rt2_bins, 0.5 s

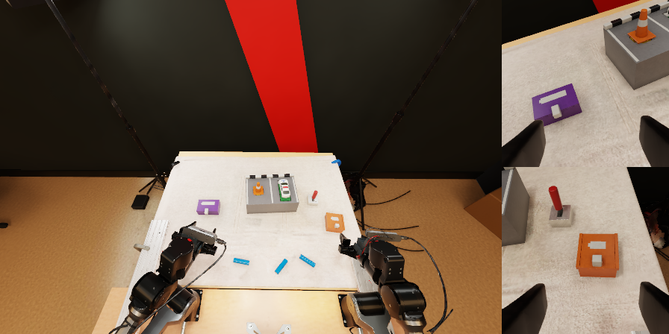R 186 -286 174, 79 -1 -62, -5 -100 -5, 66. L 195 228 220, 85 -18 -49, -28 -95 -14, 67. Camera -68 43 876, 63 4 -77, 2 -100 -3

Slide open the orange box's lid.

0 148 127 97 126 162 124 255 163 99 118 125 139 118 116
